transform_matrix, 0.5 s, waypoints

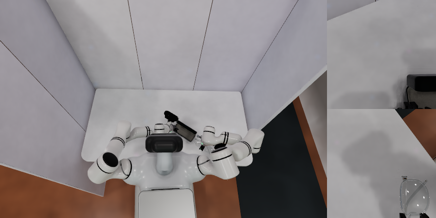R 209 -263 84, 14 -10 -98, -78 61 -18, 28. L 378 -89 22, 42 -32 -85, -61 -79 0, 4. Camera -183 6 1336, 48 -2 -88, -5 -100 -1
right matrix: -0.615 -0.776 0.140 0.209 -0.789 0.606 -0.105 -0.263 -0.004 -0.175 -0.985 0.084; gripper: 0.028
left matrix: 0.671 -0.613 0.417 0.378 -0.523 -0.790 -0.320 -0.089 0.526 -0.004 -0.851 0.022; gripper: 0.004

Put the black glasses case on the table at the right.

right gripper: 0.000
left matrix: 0.670 -0.614 0.417 0.377 -0.524 -0.789 -0.321 -0.090 0.526 -0.004 -0.851 0.021; gripper: 0.026
